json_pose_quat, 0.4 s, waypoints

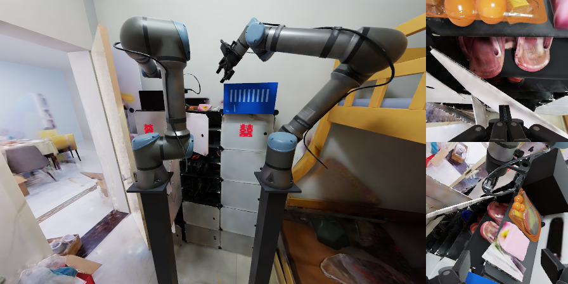R 356 -33 526, 48 57 -67, 67 26 70, 88. L 446 226 287, 54 -8 -84, -15 -99 0, 0. Camera -562 6 387, 95 0 -30, 0 -100 0
{"right": {"position": [0.356, -0.033, 0.526], "rotation": [0.070, 0.456, 0.791, 0.401], "gripper": 0.088}, "left": {"position": [0.446, 0.226, 0.287], "rotation": [0.022, 0.956, -0.074, 0.284], "gripper": 0.000}}

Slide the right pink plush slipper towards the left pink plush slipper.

{"right": {"gripper": 0.087}, "left": {"position": [0.467, 0.206, 0.286], "rotation": [0.026, 0.949, -0.083, 0.303]}}
